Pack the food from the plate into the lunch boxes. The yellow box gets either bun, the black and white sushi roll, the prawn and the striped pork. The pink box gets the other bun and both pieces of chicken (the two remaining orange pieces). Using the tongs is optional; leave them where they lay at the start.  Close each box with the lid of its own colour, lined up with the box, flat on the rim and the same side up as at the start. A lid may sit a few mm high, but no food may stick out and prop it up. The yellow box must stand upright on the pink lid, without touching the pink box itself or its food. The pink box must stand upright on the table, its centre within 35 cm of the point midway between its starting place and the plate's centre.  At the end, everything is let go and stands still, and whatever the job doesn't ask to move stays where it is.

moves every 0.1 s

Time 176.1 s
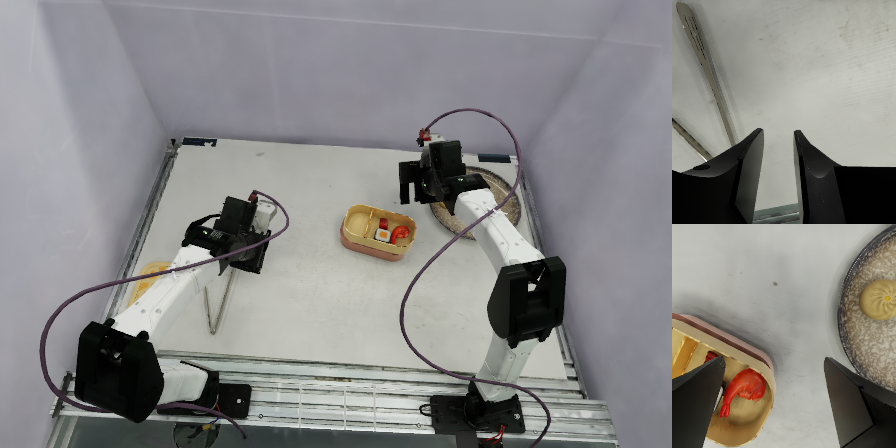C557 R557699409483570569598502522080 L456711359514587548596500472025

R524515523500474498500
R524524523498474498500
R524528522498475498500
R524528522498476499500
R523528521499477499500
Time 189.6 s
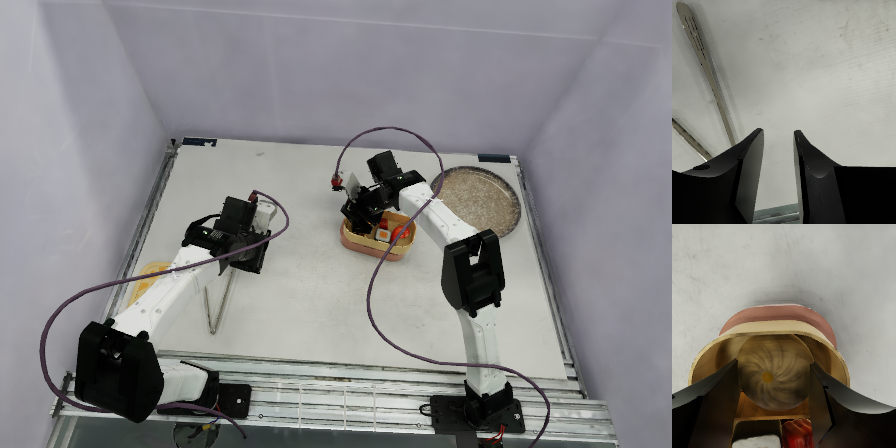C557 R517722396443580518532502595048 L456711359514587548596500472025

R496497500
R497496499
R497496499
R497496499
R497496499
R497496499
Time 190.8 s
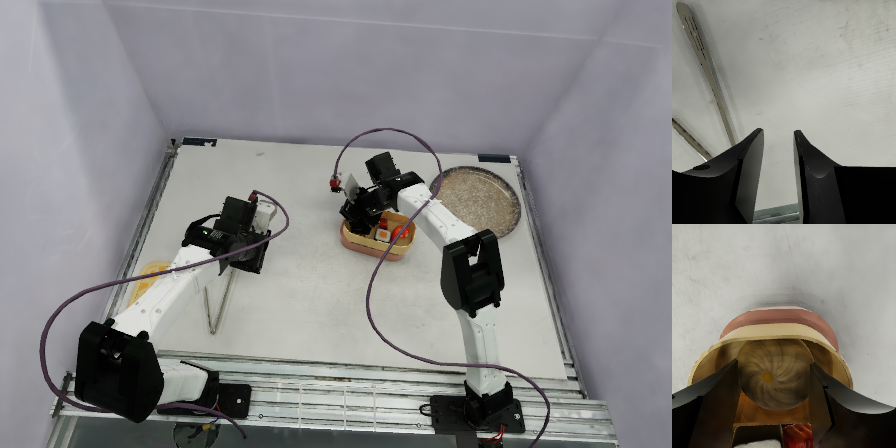C557 R516723396444580518532501595048 L456711359514587548596500472025

R499495501501500501514 L494500497500499504500
R499495501501500501514 L488501494500498508500
R499496501501500501511 L475505488499495515500
R500497500 L464509482498492522500
L456513477497490526488
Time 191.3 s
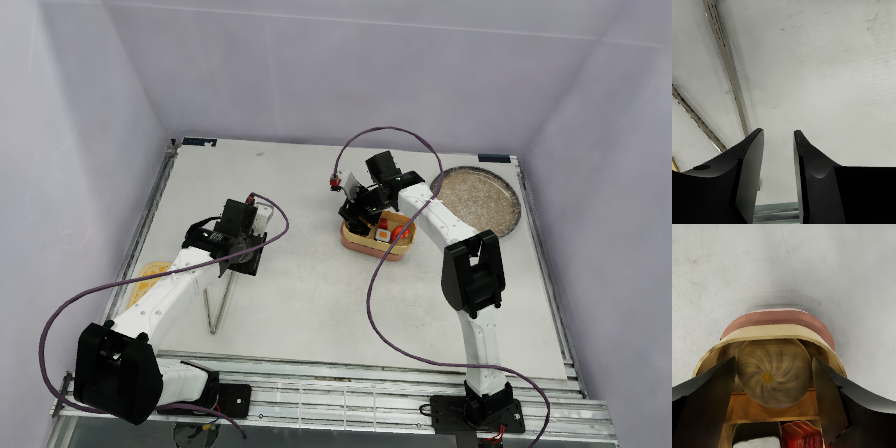C557 R516721397443580520532500595061 L451713358502588548597511477024

L451514475497489529488
R501503499 L448513475497488530492
R501503499 L446510475497487531500
R501493499 L446508475497487531500
R501484499 L445506476497487531500
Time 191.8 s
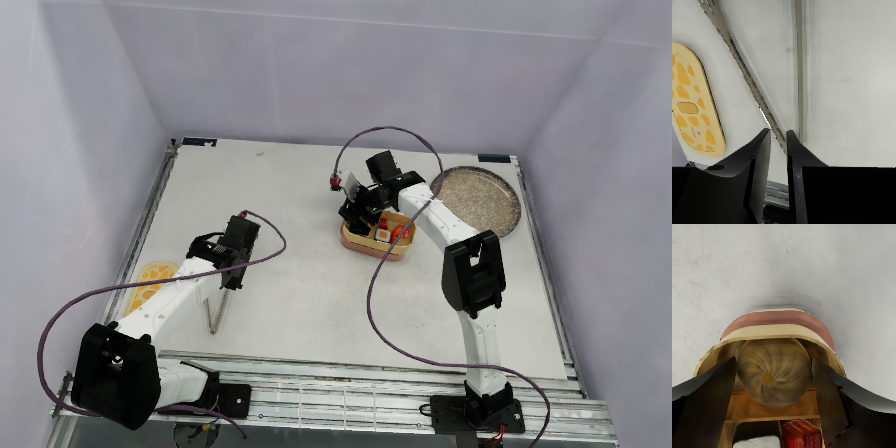C557 R516721396443580519532500595061 L435719350468585543591540487014

R501483499 L458502481498489524500
R501469501 L457501481498489524500
R502459501 L455502481498489525500
R509454500499502500500 L448506476496487529500
R517456498498504500500 L445506476496487531500
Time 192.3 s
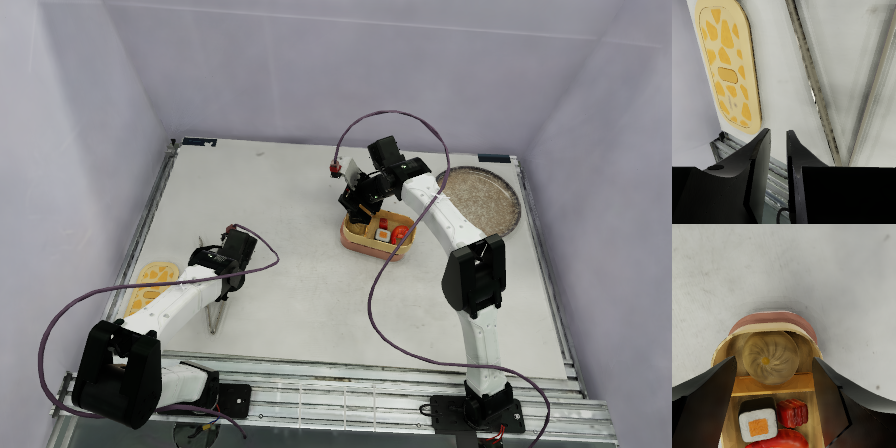C557 R515708398442578522532497595061 L420722343443575535578562494014

R532472493496507499500 L446506479496488532500
R543478491495509499500 L446505480496489533500
R551479494497511499500 L458505486496491529500
R553481495497512500500 L469504491497493525500
R550485495497511500500 L482499498499496518500
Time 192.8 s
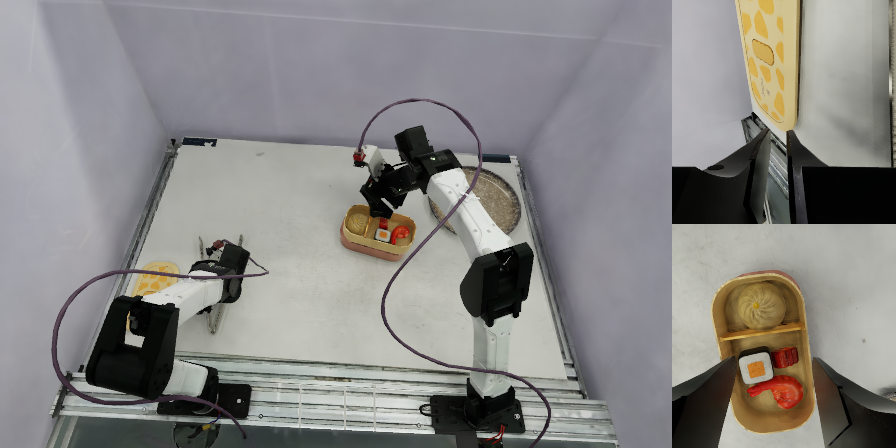C557 R529698396444578528541497591061 L406727338422557523558581497014

R548489494496511499500 L487495498501497513500
R547490494496511499500 L490493497501498509500
R547490494496511500500 L492493496500498508500
R548489493496511500500 L492494494499498507500
R548488494496510500500 L492495493498498507500
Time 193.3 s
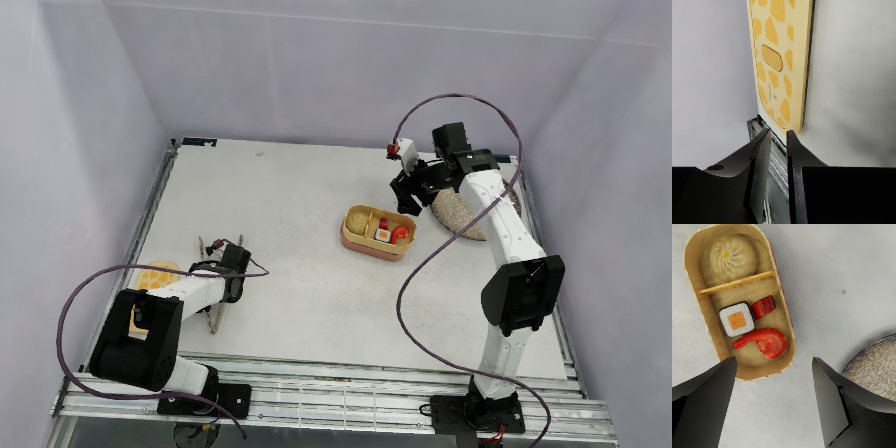C557 R546691395448578536553496585061 L405727339418553524554584499014

R548488493495510500500 L493496493498498506500
R544490493495509500500 L495497495498499504500
R532493493495506500500 L498498497
R526491494496505500500
R522489495498504500500
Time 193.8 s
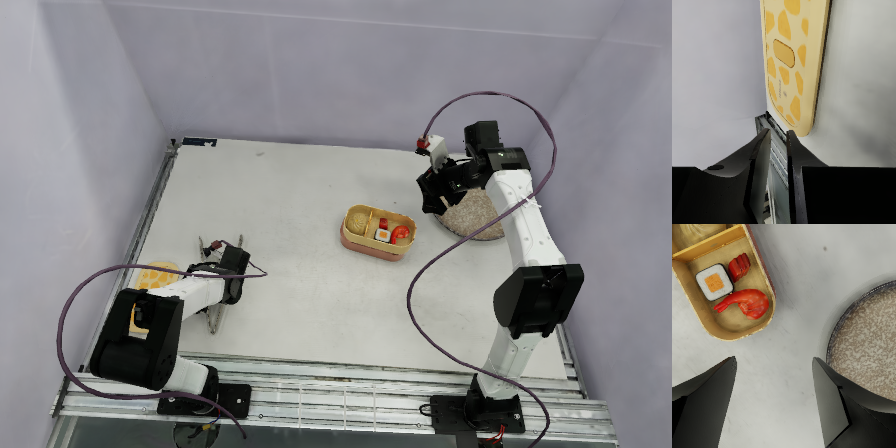C557 R560689394453580538562499579061 L404726337416549523550587500014

R522487497499504500500
R522487498499504501500
R518488498499503501500
R514490498
R512492497499502501500
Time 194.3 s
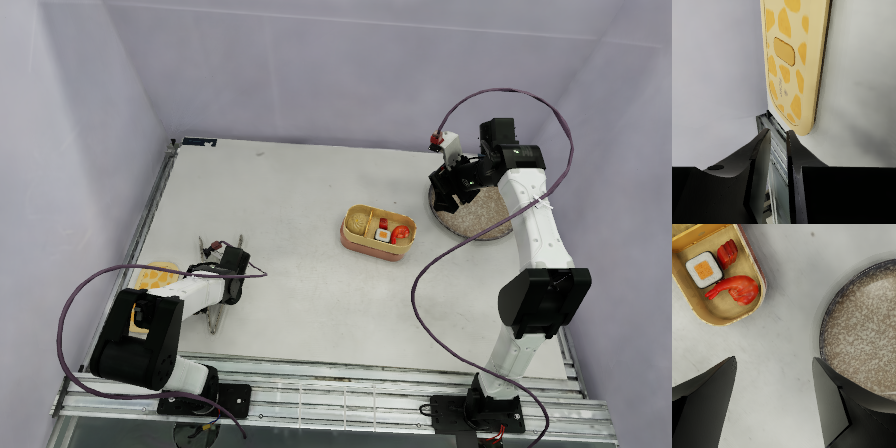C557 R566686393455580539565500576061 L403726337416549522550587499014

R512493498
R513492499499502501500
R513491499499502501500
R511491499500502501500
R508495499
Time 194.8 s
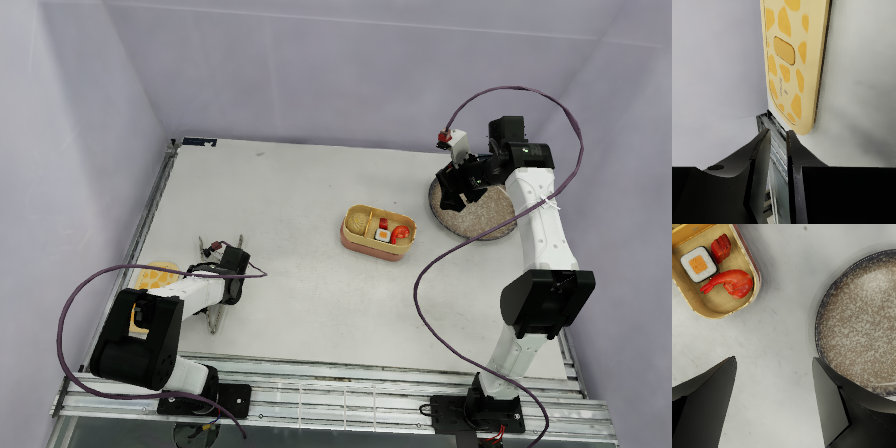C557 R570684393455580541567500574061 L403726337416549522550587499014

R505498498
R504498498
R504498498
R504498499
R503497500
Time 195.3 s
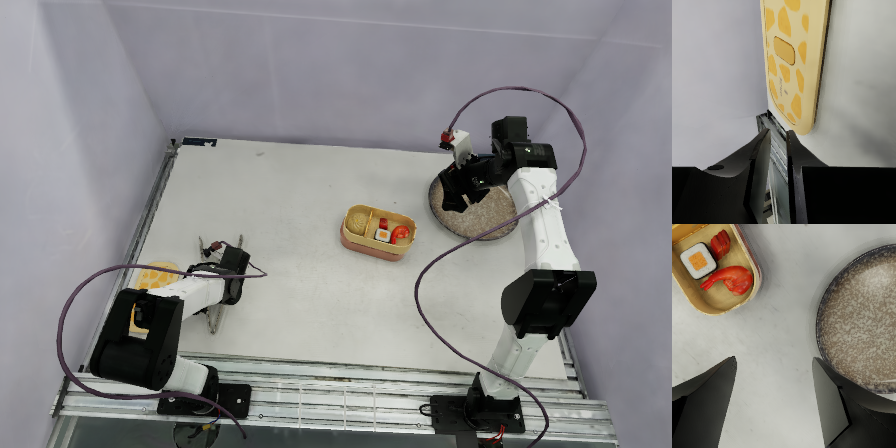C557 R571684393455580540568501574061 L403726337416549522550587499014

R501498501
R499500501
R499502501
R499503501
R500502501
R500502501
R500502501
R500502501
R500502501
R500502501
R500502501 L500510502
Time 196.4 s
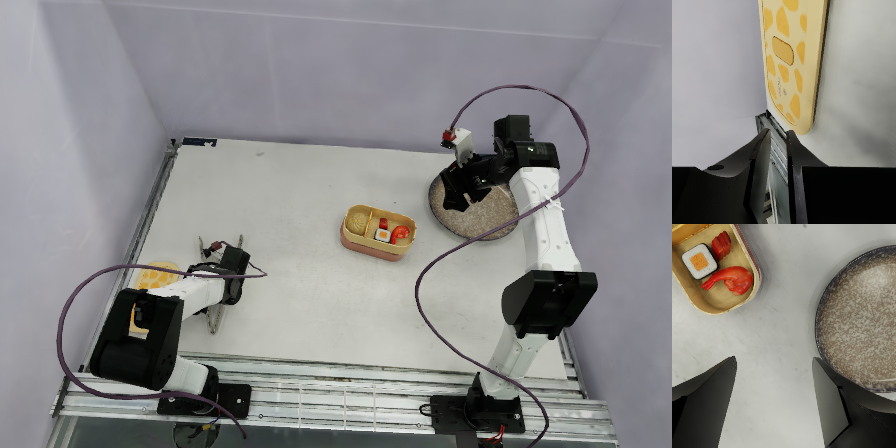C557 R571683392455579541567500574061 L404726337416549522550586498014

R500502501 L501521504
R500502501 L501526504
R500503501 L501526505
R500503501 L501518507505501499500
R500503501 L501514509506501499500
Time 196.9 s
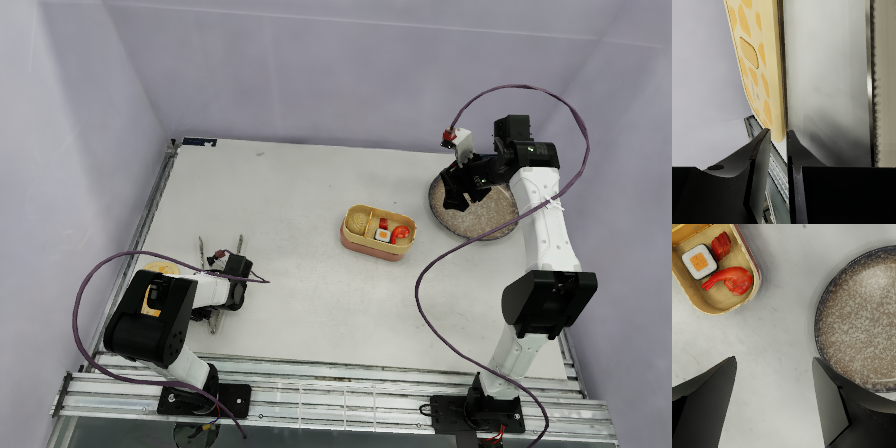C557 R571683393455579541567500574061 L403735336416550520550587495014

R500502501 L500509508505500499500
L498506508504500500500
L495503506503500500500
L491501504
L492501503
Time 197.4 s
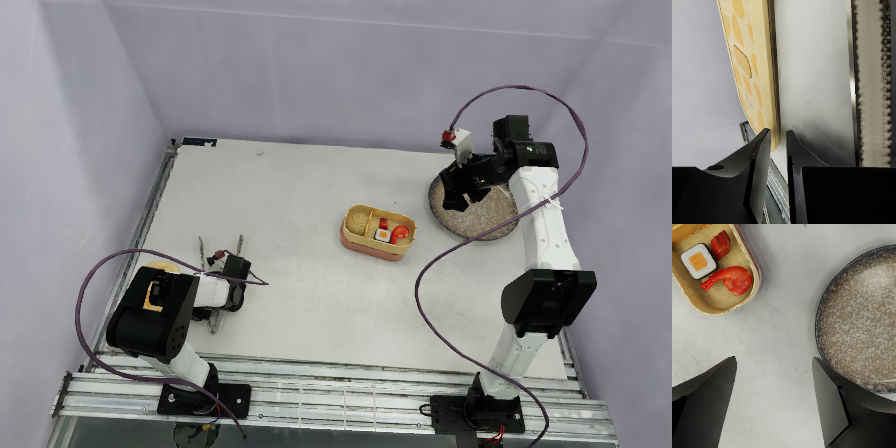C557 R571683393455580540567501574061 L402736337415549521549587496014

L492500504
L493500505503500498500
L495500505503500498500
L494500505504500498500
L495500505504501498500
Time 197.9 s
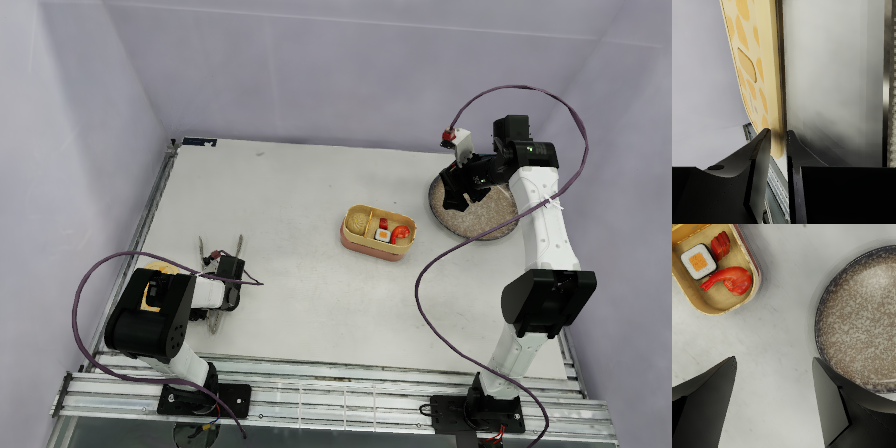C557 R571683393455580540567501574061 L400736337415548521549587496014

L495500505504500498500
L497500505504500498500
L499500505504500498500
L500500505504500498500
L500500505504500498500
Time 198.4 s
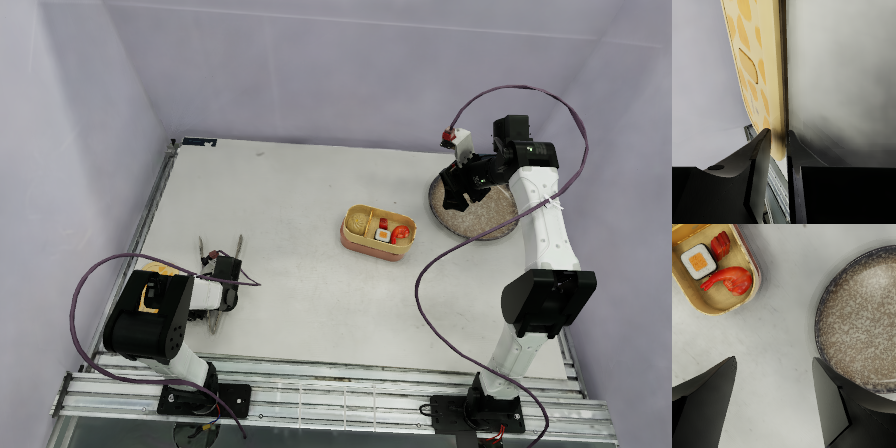C557 R571683393455580540567501574061 L399736337415548521548587496013

L500500505504500498500
L500500505504500498500
L501501504503500498500
L501501504502500498500
L501501503
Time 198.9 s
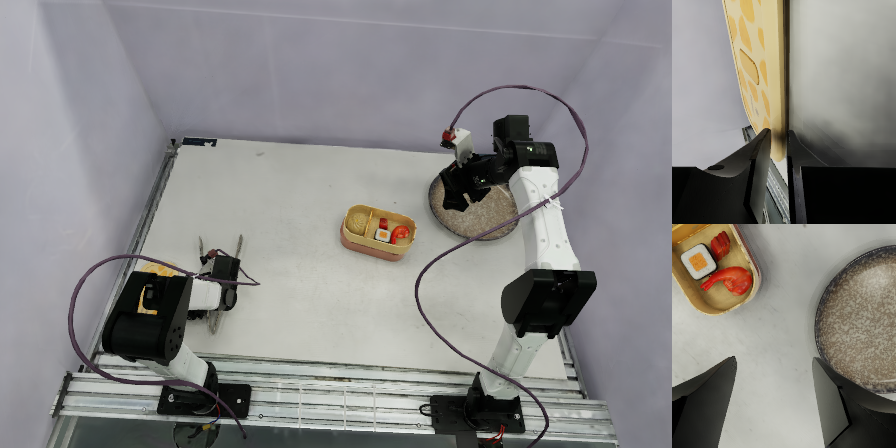C557 R571683393455580540567501574061 L398736337415549521549587498013

L501501502
L501501502
L502501502
L502501502
L501501502
L501500502
L501500502
L501500502
hold
L501500502
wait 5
L498502499
L496504499
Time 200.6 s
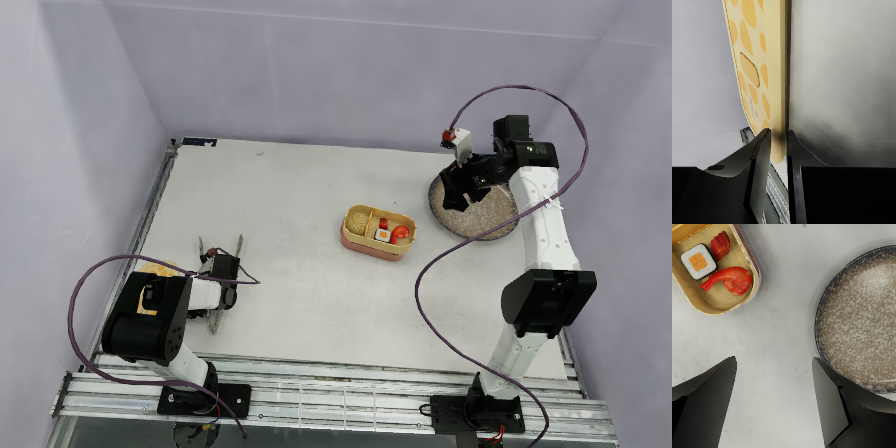C557 R571683393455580540567501574061 L398736338416549522550586499013

L496504499500501500486
L495503499500501500486
L496501497499501501491
L497501496499500501491
L499499496499500501491
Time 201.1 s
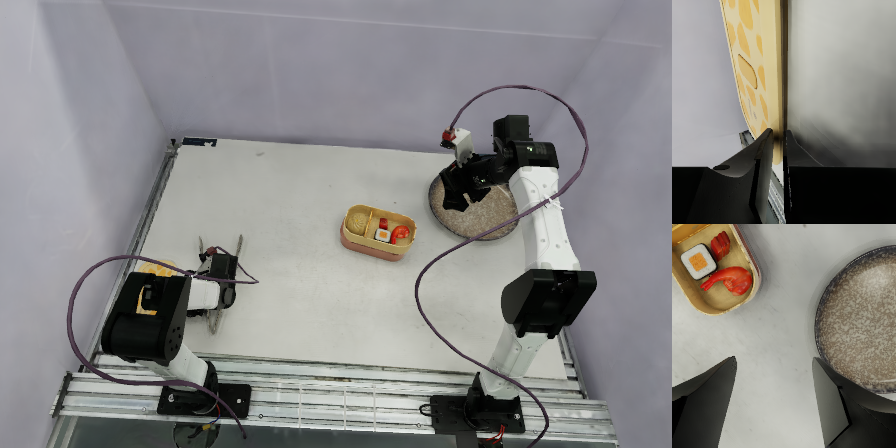C557 R571683393455580540567501574061 L398736339416550523551586499009

L500498496
L500492496
L500487496
L499476496499500505491
L497467496499500510491
L495460496498500515492
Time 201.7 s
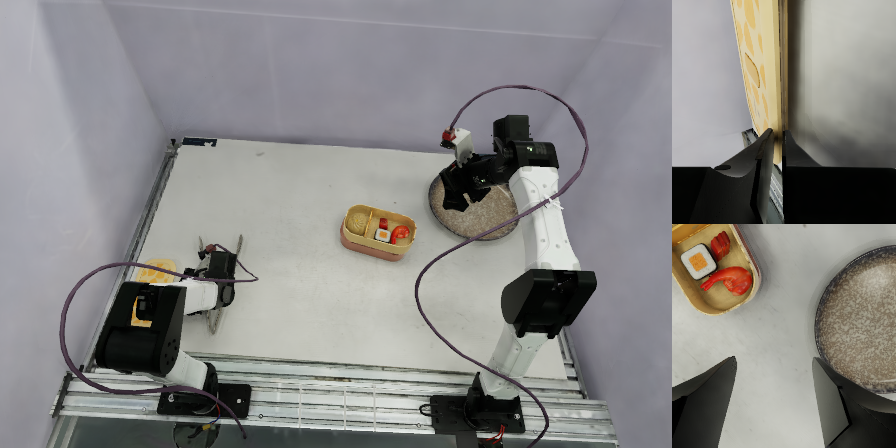C557 R571683393455580540567501574061 L399733339417551524552585500008

L494455495497499519492
L492461494497499518493
L492468493496498516494
L492475492496498514495
L492479492496498513495
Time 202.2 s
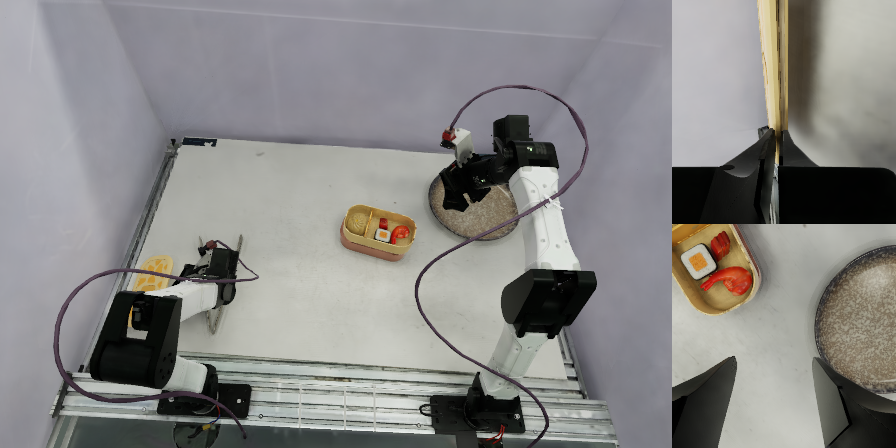C557 R571683393455580540567501574061 L399727339415546525548588500005

L493480493497498512495
L493480494497498512495
L494481495498498511495
L494484496499498510495
L495487497500498507495
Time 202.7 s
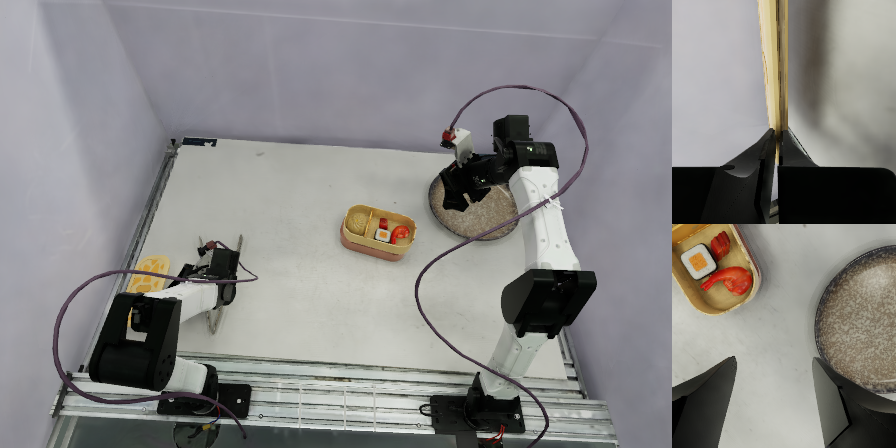C557 R571683393455580540567501574061 L398724338412541524541591498005

L497491498500499505495
L498495499500499503495
L499498500
hold
hold
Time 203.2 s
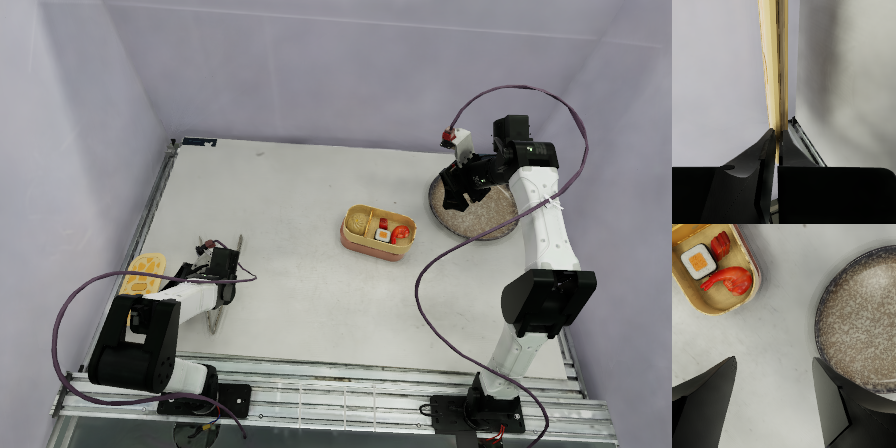C557 R571683393455580540567501574061 L397722338410537523537593499005

L500503500
L500503500
L500503500
L500503500
L500503500
L500503500
L500503500
L500496500
L501490500
L511482504501507501495
L520476507503515502495
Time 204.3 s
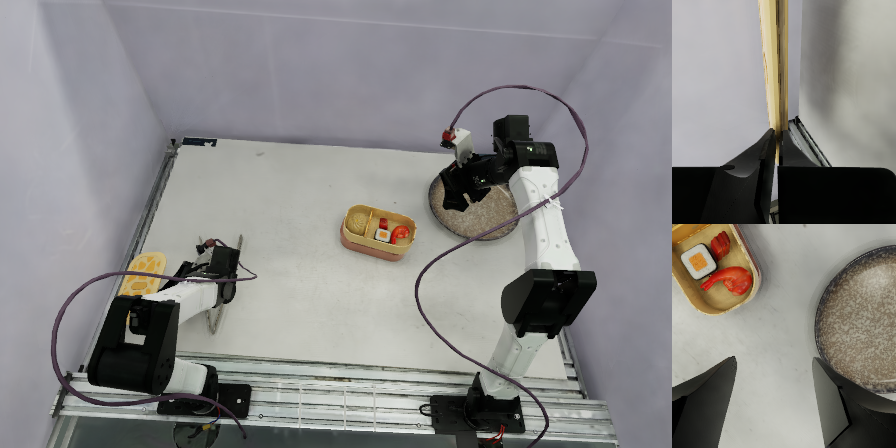C557 R571683393455580540567501574061 L398719339410537525537593497005

L533477511505522503495
L538482510504524504495
L539489509502523505495
L539492510502522506495
L538491510504522506495
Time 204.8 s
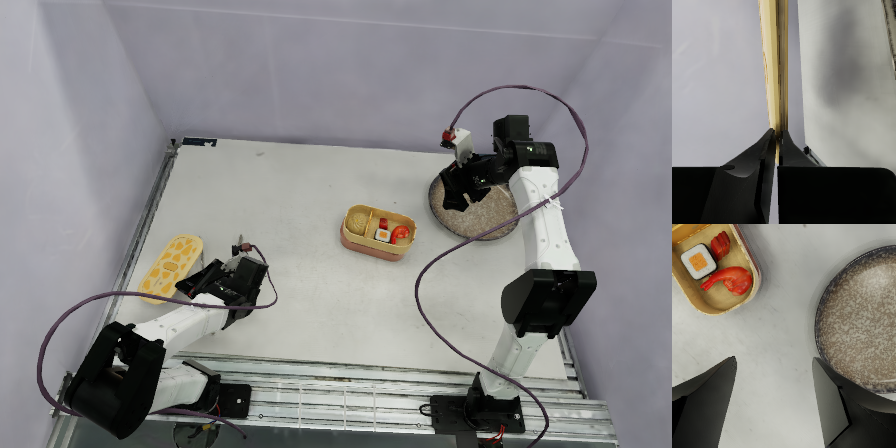C557 R571683393455580540567501574061 L415713345423533555533594490005

L539490512506521505495
L539489513508521503495
L540488515508520502495
L540489515508520501496
L541489516507520501496
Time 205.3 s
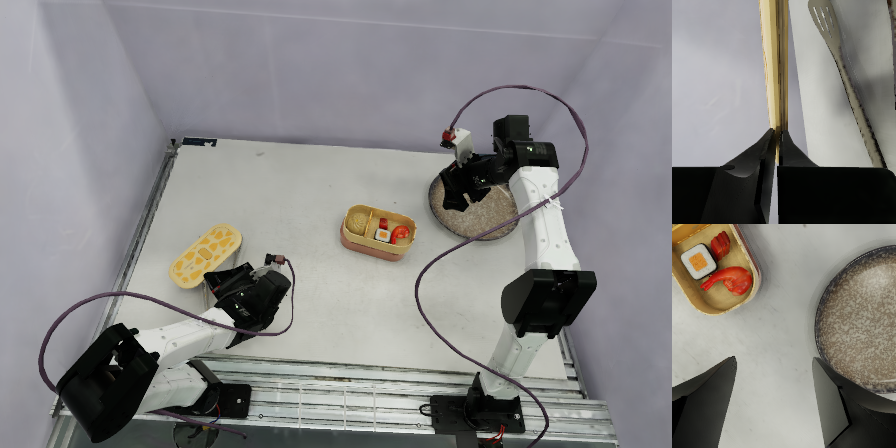C557 R571683393455580540567501574061 L432710351442527577525596486005

L542489517507520500496
L543490517506521499496
L545491518505521499496
L547494519504523499496
L550495521502523498496
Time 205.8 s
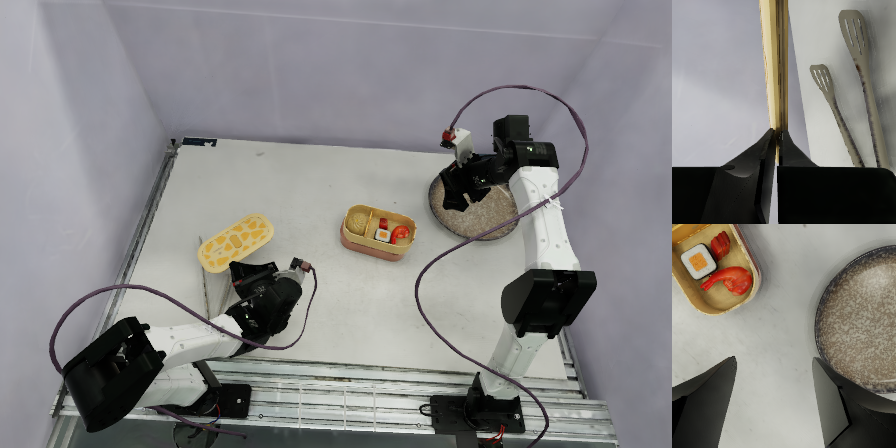C557 R571683393455580540567501574061 L447706356461521590520597486005

L551495521502524497496
L553493521501524496496
L556490523502525495496
L559486524502525494496
L560485524502525494496
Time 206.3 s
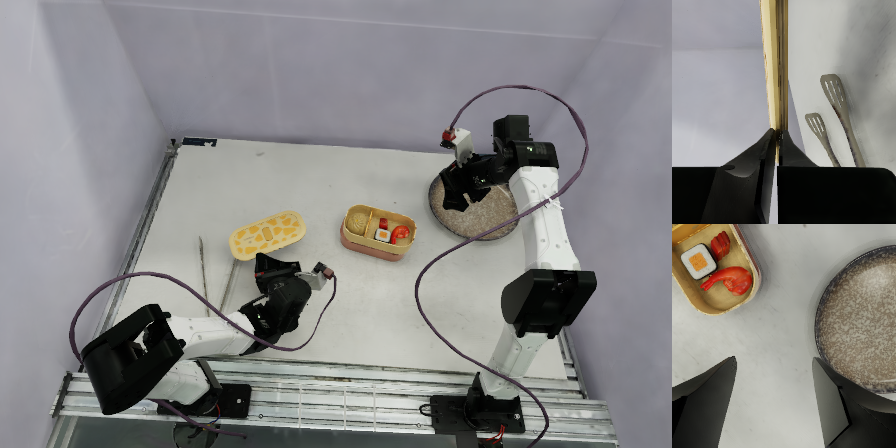C557 R571683393455580540567501574061 L463706362482522596514597480005

L560485522501525495496
L561485521500525495496
L561486521499524496496
L561487520499524496496
L561488519498524497496
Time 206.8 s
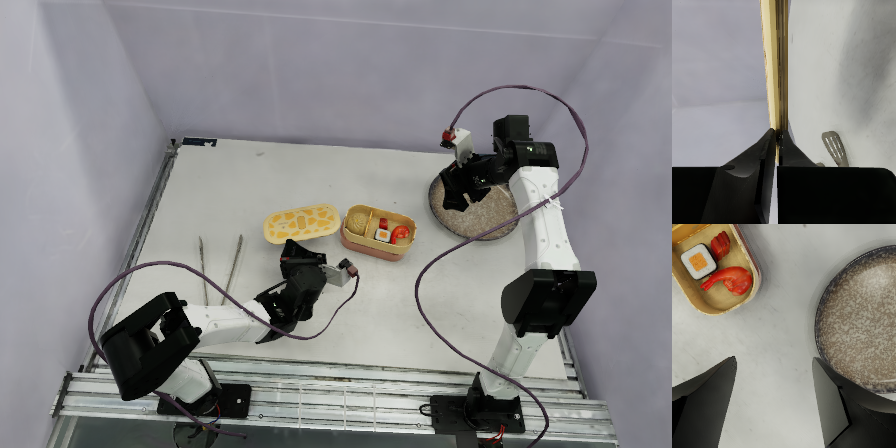C557 R571683393455580540567501574061 L480702370503524597511596476005

L560490517497524498496
L560490516496523499496
L560491515495523500496
L560492514495522501496
L559493513495522501496
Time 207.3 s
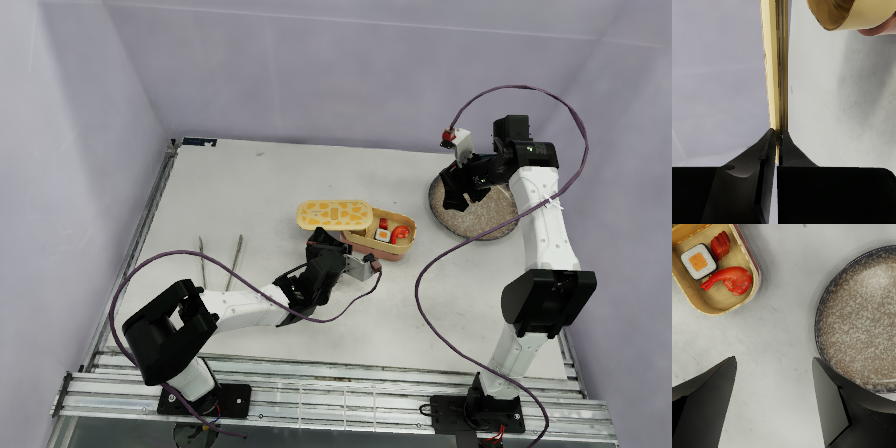C557 R571683393455580540567501574061 L498699377522529593503595469005

L558494512495521502496
L554495510495520502496
L545495507496518501496
L539496504496516500496
L535497502497514500496
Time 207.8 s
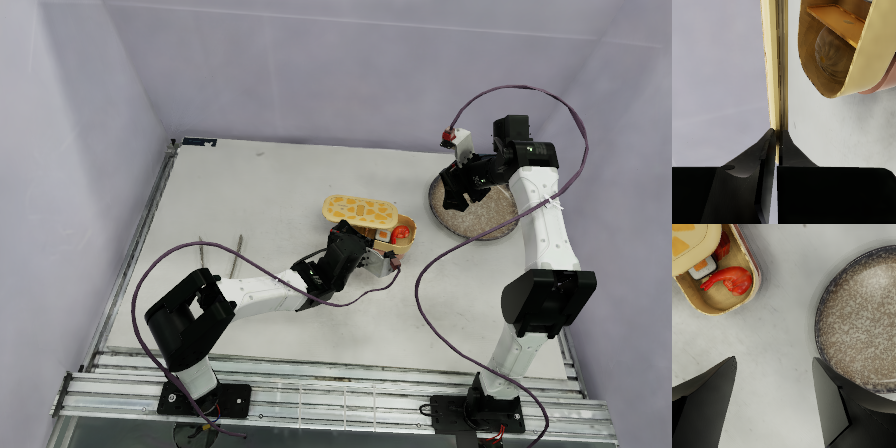C557 R571683393455580540567501574061 L512699381533536587494593464005

L533496502497512499496
L530496502498511498496
L527495501498510498496
L525494500499510497496
L523493499500509497496
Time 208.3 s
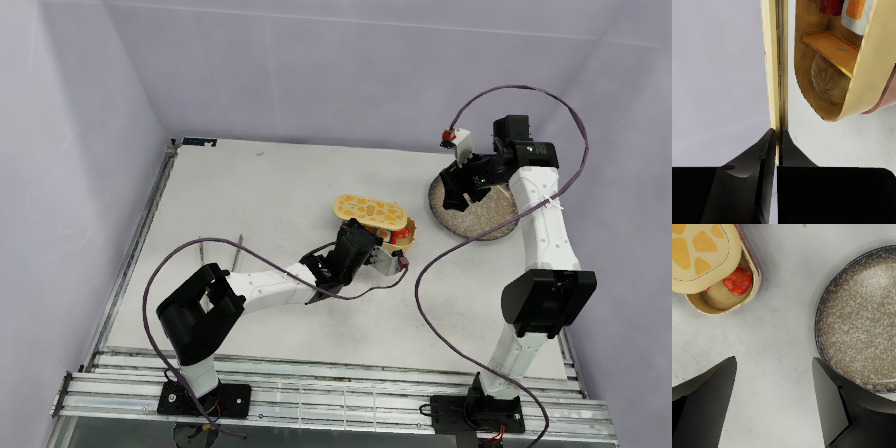C557 R571683393455580540567501574061 L517700383537540584489592462005

L522494499500509497496
L522496499500509497496
L522496499500509497496
L519495499500508496496
L517493498500507496496
